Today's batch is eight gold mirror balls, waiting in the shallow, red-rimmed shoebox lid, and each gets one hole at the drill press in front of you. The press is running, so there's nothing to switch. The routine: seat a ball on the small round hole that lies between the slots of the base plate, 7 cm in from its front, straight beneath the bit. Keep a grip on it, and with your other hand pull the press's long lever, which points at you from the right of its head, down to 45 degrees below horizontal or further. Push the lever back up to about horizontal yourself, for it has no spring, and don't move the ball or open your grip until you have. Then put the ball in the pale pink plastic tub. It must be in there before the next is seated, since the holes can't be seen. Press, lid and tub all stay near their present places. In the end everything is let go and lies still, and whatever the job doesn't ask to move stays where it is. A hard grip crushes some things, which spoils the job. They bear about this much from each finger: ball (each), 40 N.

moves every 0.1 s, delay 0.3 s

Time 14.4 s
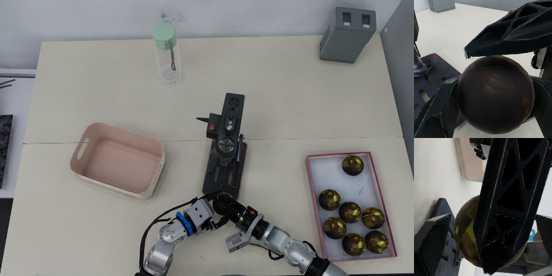C568 R509748305420512559491401508080e582732247 L516748305583519553554498416056e461746239

R528483484502502498500 L472508529498493503500
R529468485504504497500 L466510534497492504500
R521446496506506494500 L470508529497493503500
R513432507507508493500 L477506522498494502500
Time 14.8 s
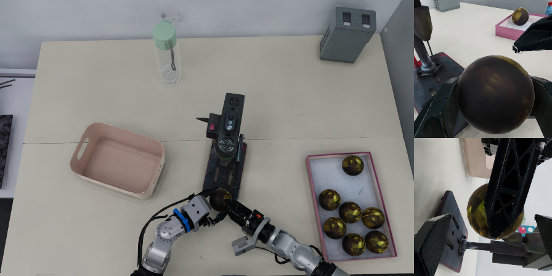C568 R516747302421514560488401508080e586728244 L512749311580521556558499418056e460745242

R502430516506508493500 L488503511499497500500
R498437520505509493500 L494501506
R488462525502506495500 L497499503
R481485528499504497500 L498498502
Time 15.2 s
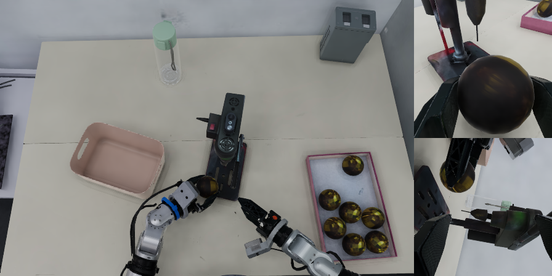C568 R522723304428516568478403500080e590720245 L504752319576525561563499422056e459744246

R482503526497503498500 L499497502
R488509523498504497500 L499498502
R496508514499503498500 L499498502
R500504508
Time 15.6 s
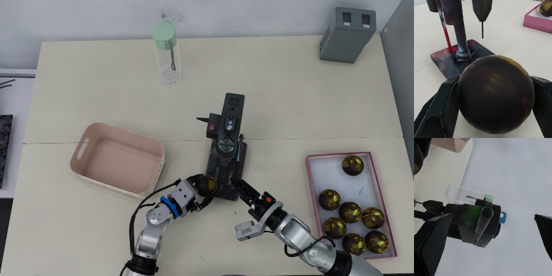C568 R515715311430517570476403499080e587719254 L504752319575525561563499422056e459744246

R503502505
R502501504
R502501503
R502500503
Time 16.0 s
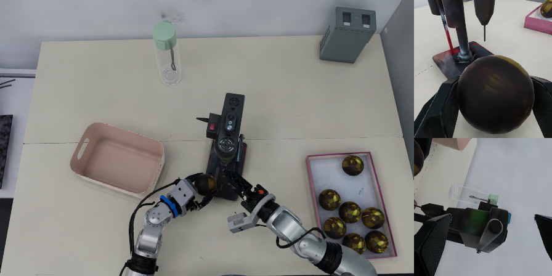C568 R514717314431518570475403501080e584720258 L504751320575524561563499422056e459744247

R501500502
hold
hold
hold
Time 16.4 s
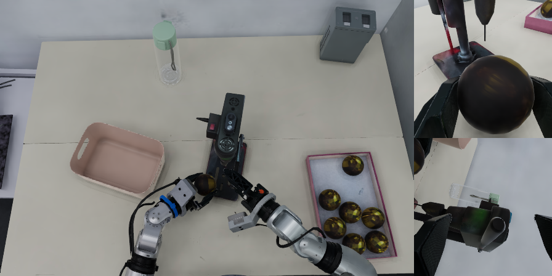C568 R514717314432519571474403501080e584720258 L504751320575524561563499422056e459744247

R499500500501500499500 L506506506
R497500498502499499500 L513511512
R497501498 L521517518
R498500499 L524521521500499503500
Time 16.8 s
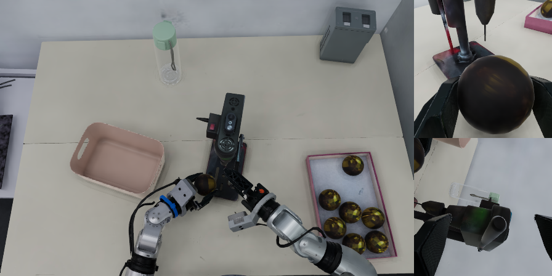C568 R514717314432518571474403500080e584720258 L504751320575524561563499423056e460744248

L523520520500499503500
L521517517500500503500
L516512512500501503500
L512509508500501503500
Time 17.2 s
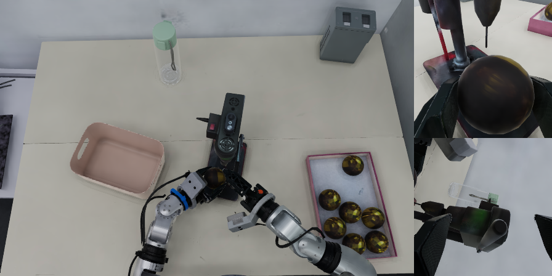C568 R514717314432518571473404499080e584720258 L513756327576523561563497423056e465744253

L507507503
L505506501
L504505500
L504504500
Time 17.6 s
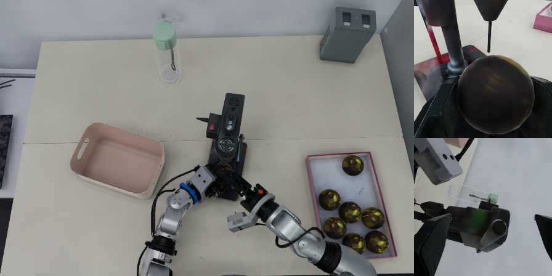C568 R514717314432518571473404499080e584720258 L516759330575525561563497423056e469743257

L504504499
L504504499
L504504498
L504504498
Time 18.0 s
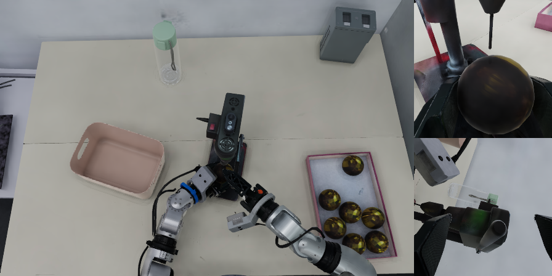C568 R514717314432518571473404499080e584720258 L516759331575524561563498423056e470743257

L503504498
L503504498
L502504498
L501503499
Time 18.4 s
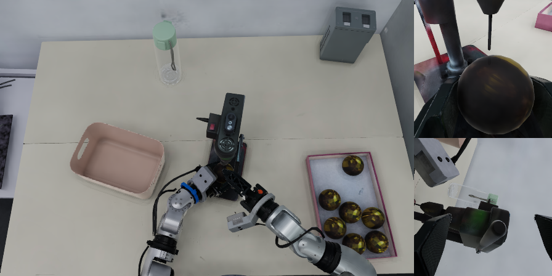C568 R513717314432518571473404499080e584720258 L517759331575524561563499423056e470743257

L500503499
L500503499
L500503499
R500500500500500500460 L500502499
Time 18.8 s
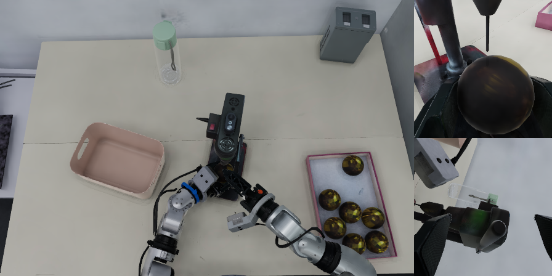C568 R513717314432518571473404499080e584720258 L517760331575524561563500423056e470743258

R500500500500500500460 L500502499
R500500500500500500460 L500502499
R500500500500500500468 L499502499
R500500500500500500481 L499502499
R500500500500500500493 L499502499
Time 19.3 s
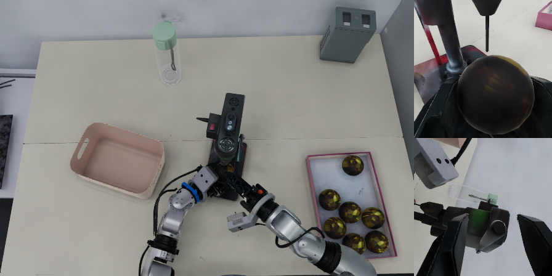C568 R513717314432518571473404499035e584720258 L517760331575524561563500423056e470743258

L499502499
L499502499
hold
R500506499504500499500
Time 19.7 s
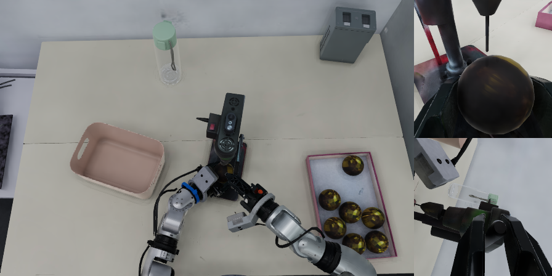C568 R513717314432518571473404499016e584721258 L517760331575524561563500423056e470743258

R500511499509499497500
R499521500515498495500
R499530502517498492500
R500534504519498491500
R501535506520499491500
R501535508520499490500
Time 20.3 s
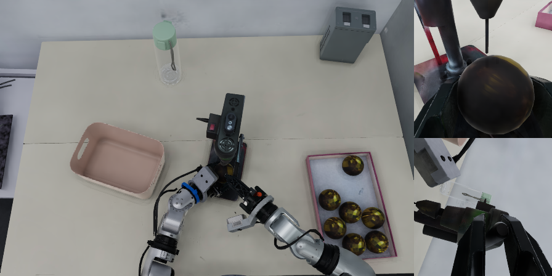C568 R513721315431509572470406483016e584723256 L517760331575524561563500423056e470743257

R502534510520499490500
R503532512520500490500
R503531513520500490500
R504527513518501491500
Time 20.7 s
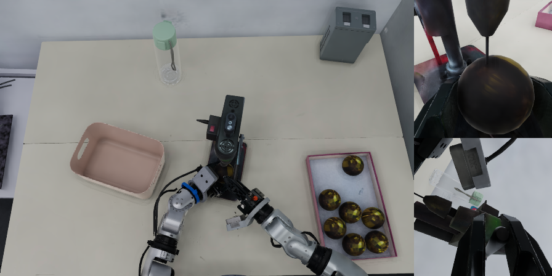C568 R513731318430497571462417460016e581727255 L517760331575524561563500423056e470743257

R504523513515501492500
R503516509510501494500
R502512506506500495500
R502507502502500497500
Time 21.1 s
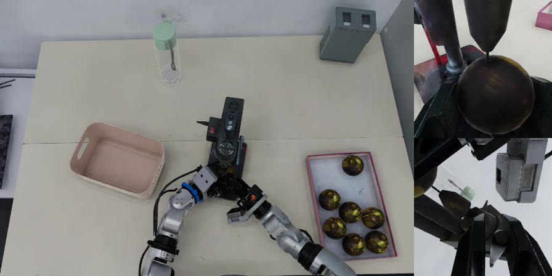C568 R514739322429488569455432442016e577731257 L517760331575524561563500423056e470743257

R502506501
R502504500
R502504500
R501504500
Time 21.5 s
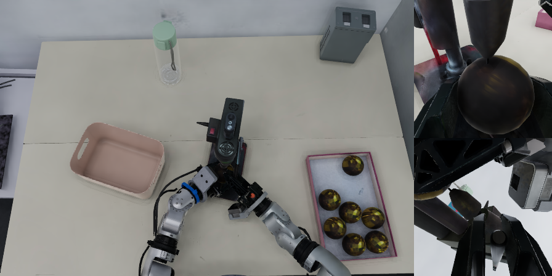C568 R514740324428486568454436438016e574732258 L517760331575524561563500423056e470743257

R502504500
R501504500
R501503500
R501502500
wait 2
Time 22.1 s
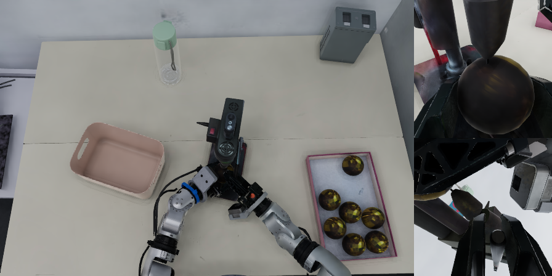C568 R514741324429487569453436439015e575732258 L517760331575524561563500423056e470743257

hold
R500497496496500501500
R500493492492500503500
R498485487486500506500
R495476484483500509500
R493468482481499511500
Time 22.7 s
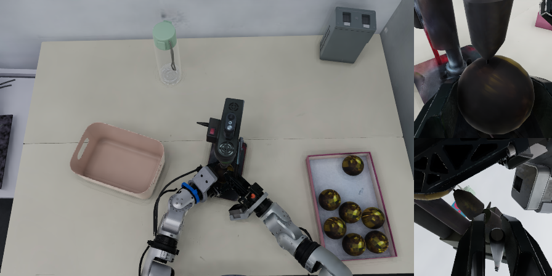C568 R515742323430493571451432445015e577730256 L517760331575524561563500423056e470743257

R492464482481499512500
R493462485481499512500
R494460487481500512500
R495460490481500511500
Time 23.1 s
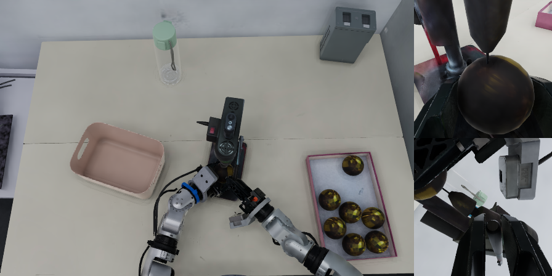C568 R515736318431503573456419462015e582727255 L517760331575524561563500423056e470743257

R495458492482501511500
R496462495484501510500
R497465497486501510500
R498474499491501507500
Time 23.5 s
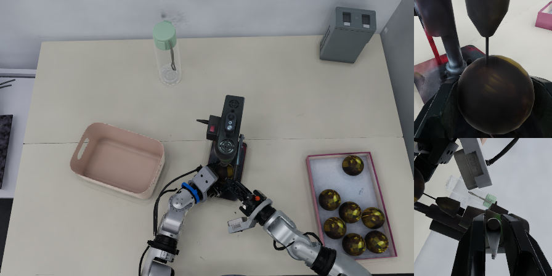C568 R514726315432515572464408486015e584724255 L517760331575524561563500423056e470743257

R499480499495501506500
R499486500499500504500
R499488500501500504500
R498489500503500503500
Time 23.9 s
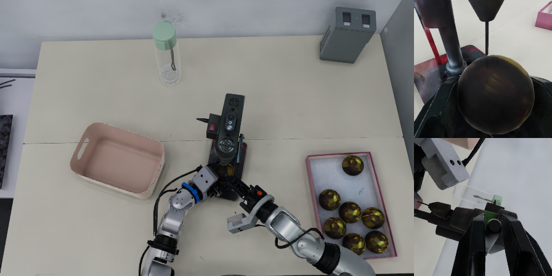C568 R514719314433522571471404502015e584721257 L517760331575524561563500423056e470743257

R498489500503500503500
R498490500503500503500
R498490500504499502500
R498491500503499502500
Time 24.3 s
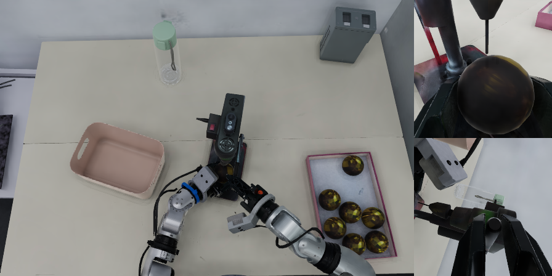C568 R514719314433522571472404503015e584721258 L517760331575524561563500423056e470743257

R498493500503499502500
R499497500
hold
hold
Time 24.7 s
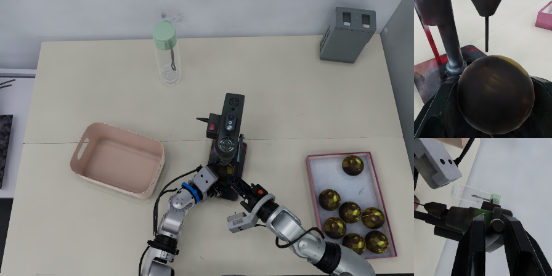C568 R514717314432519571473404501015e584721258 L517760331575524561563500423056e470743257

hold
hold
R508499492499500500540 L494497495
R517497484499500500540 L489492490
R534502485493503502539 L479485484499498500500
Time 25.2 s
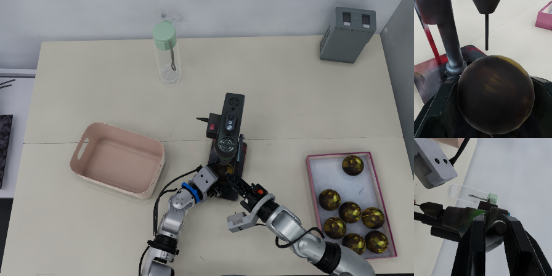C568 R514716314432518571474403499015e585721256 L517760331575524561563500423056e469743257

R544504490489505506520 L470478481499497500500
R548510507484508511507 L461461486499491500500
R546512521481510515500 L458446494499487500500
R548517531479513517500 L455438507502481497500
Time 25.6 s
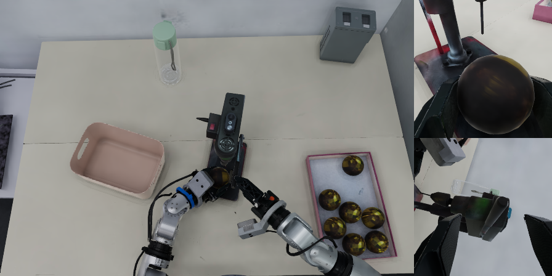C568 R524717310435520573476403506068e590719249 L510760325573530562565499424056e465744253

R551522533477514516500 L450444514503478495500
R551523532477514516500 L445453521502476495500
R551524532477515517500 L440461525501475497500
R550523529479516518500 L437474526498475498500
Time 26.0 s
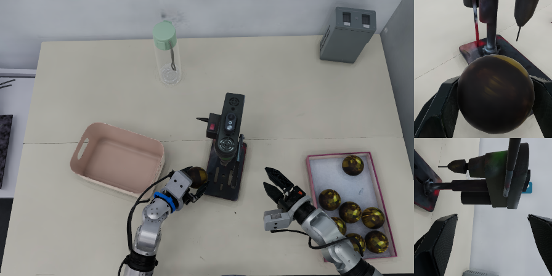C568 R541722317440524577498404528068e593717243 L493745326558534574579498439056e459742251

R549522526480517517500 L434484527495475498500
R546521522481519517500 L438490525494477498500
R543519519483521517500 L443492523494479499500
R541519514484522516500 L457493517497484500500
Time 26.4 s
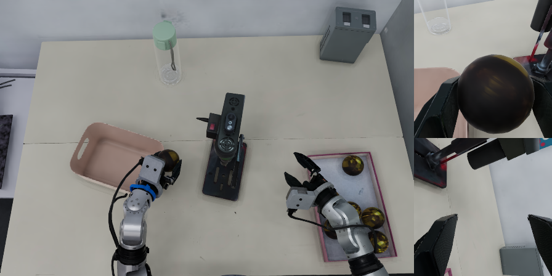C568 R558730327449531581525416548068e592719244 L473737335534538586594495466056e457738258

R539517511485523516500 L469493512499489500500
R536516508487524516500 L483491508502494500500
R534515506489525516500 L490487506504497500500
R533514504491525515500 L494486505505499500500
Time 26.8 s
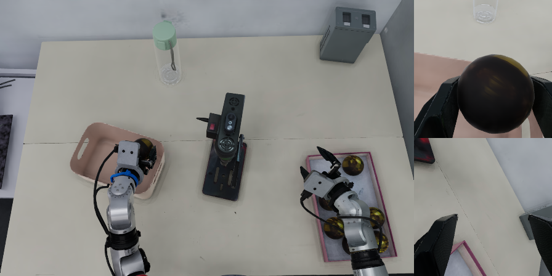C568 R573737333467537587557434550068e590721246 L458739342516547587599492486056e456732263

R531515501491525515500 L496485505505499501500
R529515498492525514500 L496484505505499501500
R527515497493526514500 L497484505505499501500
R526514496494526514500 L498488503504500500500
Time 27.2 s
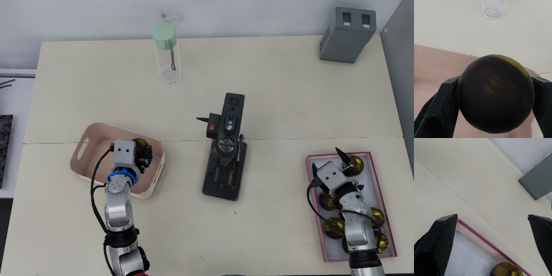C568 R584741335488540591581451533068e588724246 L457739342515547587599492487056e456732264

R526514496494525514500 L498493502503500500500
R525511497496525514500 L499496501
R525512497497525514500 L500498501
R526514496498525514500
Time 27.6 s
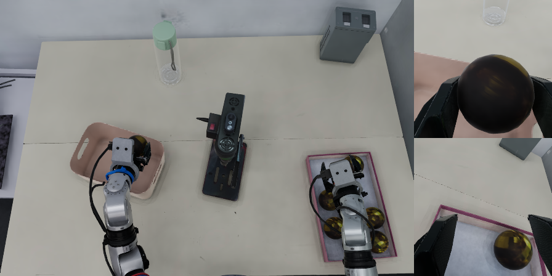C568 R592746334507544589593465509068e586727247 L456736343514544588599493488056e456731264

R526513497499525514500
R522511497499522512500
R518509497499518510500
R511506498499511506500
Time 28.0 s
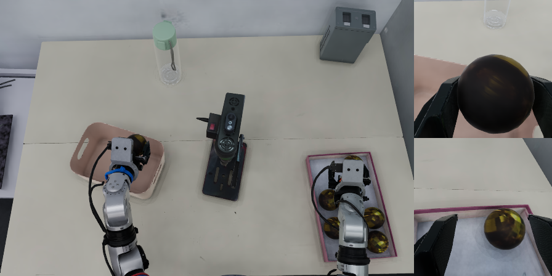C568 R601750333528547584596482478068e581731250 L456736343514544589599493488056e456731264

R505504500500506504500
hold
R497500502
R496498502
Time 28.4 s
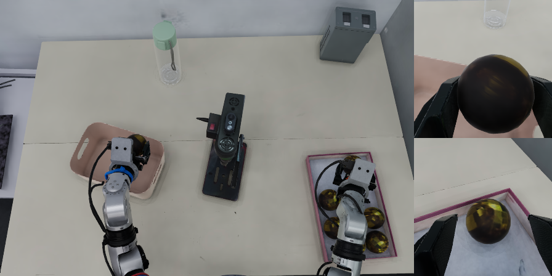C568 R607752332539550577591491460068e578732253 L456736343514544589599493488056e456731264

R495498502
R496498502
R497498502
R499498501
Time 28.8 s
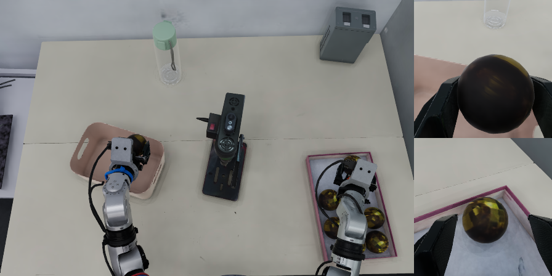C568 R606753332539551577591492460068e578732253 L456736343514544589599493488056e456731264

hold
hold
hold
hold
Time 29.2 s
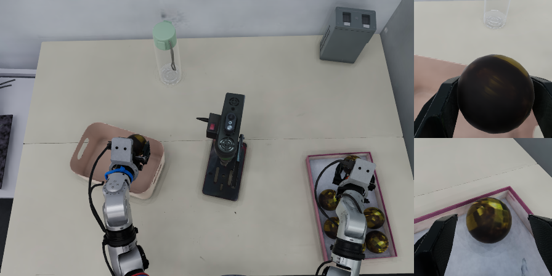C568 R606752332538550578592492461068e578732253 L456736343514544589599493488056e455731264

hold
L500507499496501502500
L499515499493502503500
L499530498486504505500
L498540497481505507500
L496544498480505507500
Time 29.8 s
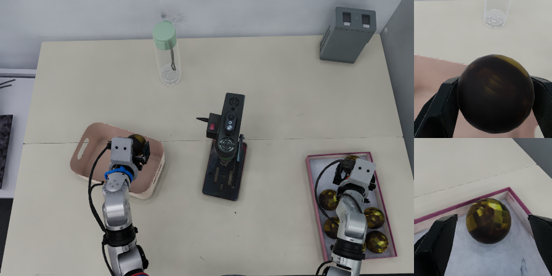C568 R606752332538550578592491461068e578732253 L456738343515548586599494486056e455729265

L497546498481504507500
L498544498484503505500
L498539499486502505500
L499531500489501503500
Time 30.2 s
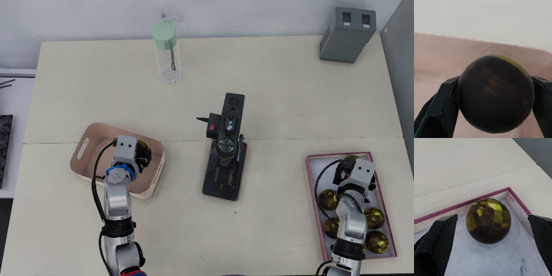C568 R606752332538550578592491461068e578732253 L455750342516565574598498481056e454726267

L499525499492501503500
L498516498495500502500
L499508499498500502500
L500502500
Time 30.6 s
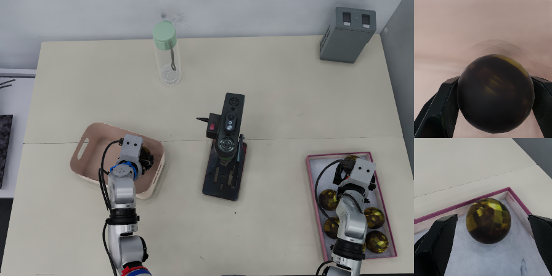C568 R606752332538550578592491461068e578732253 L455761342515575565598498479056e455724270

L501501501
hold
hold
hold
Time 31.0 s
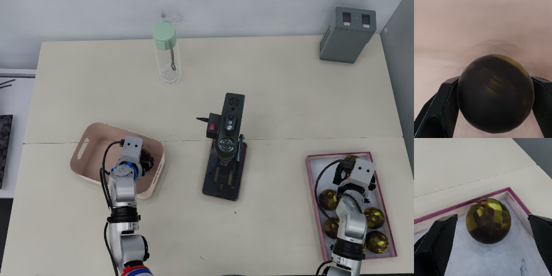C568 R606752332538550578592491461068e578732253 L455763342515576564598498479056e456724271

hold
R502508504498500501500 L500500500500500500514
R504516509496500501500 L500500500500500500512
R506523511495500501500 L500500500500500500508
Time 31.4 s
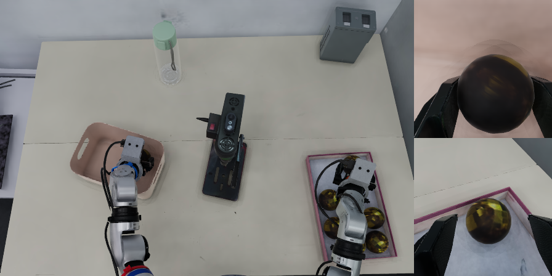C568 R606752332538550578592492461068e578732255 L455763342514576563598499479058e456724271

R508526510495500500500
R508524508496500500500 L500490500503500500500
R508521507497501500500 L499480499506499499500
R506518505 L498464498512498497500
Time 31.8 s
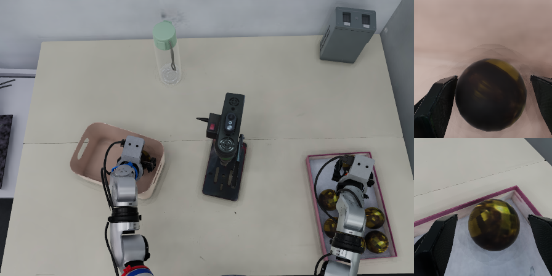C568 R607757336536554576592493462068e577730258 L455763342514576563598499479068e456724270

R505516505 L498454498517497496500
R501512502 L501448498522496495500
R499509500 L500447498524494495500
R497504500 L499454498521494495500
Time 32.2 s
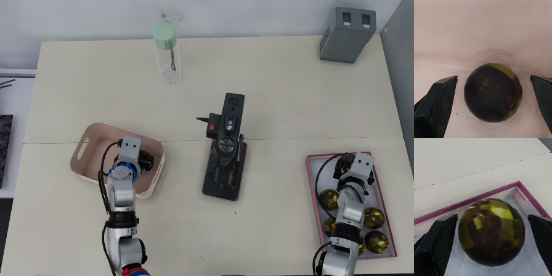C568 R610763339537555575592493461068e576727262 L454754342513568572598502481068e454727267

R497505500 L499462498518495496500
R497504500 L499475498512497497500
R497504500 L501485498508498497500
R497501501 L501493499504500498500
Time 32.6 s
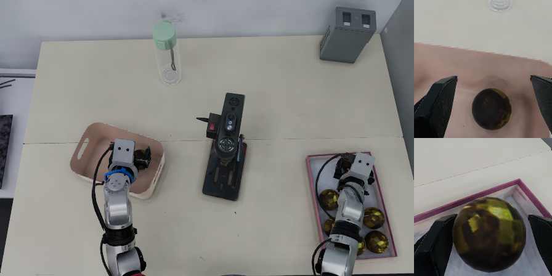C568 R610764339537555575592492460068e575726263 L453738342510547588599502488068e454731263

L502498499
L502501499
L501501499
L502501499
